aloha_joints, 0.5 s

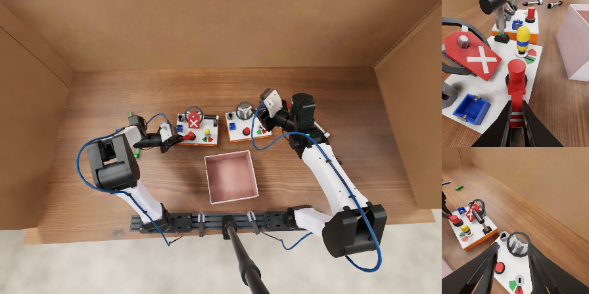R joints 9 79 56 -9 -28 -23, 392 -111 244, 67 57 -47, 69 -72 10, 40. L joints 16 116 61 -37 60 92, 347 200 59, 23 -84 -49, -96 -28 2, 13. Camera 31 33 899, 31 -1 -95, -2 -100 0
[0.283, 2.032, 1.066, -0.648, 1.041, 1.601, 0.14, 0.150, 1.386, 0.975, -0.154, -0.491, -0.408, 0.41]

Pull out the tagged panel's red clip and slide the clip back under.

[0.390, 2.060, 1.146, -0.857, 1.040, 1.816, 0.00, 0.150, 1.386, 0.975, -0.154, -0.491, -0.408, 0.42]
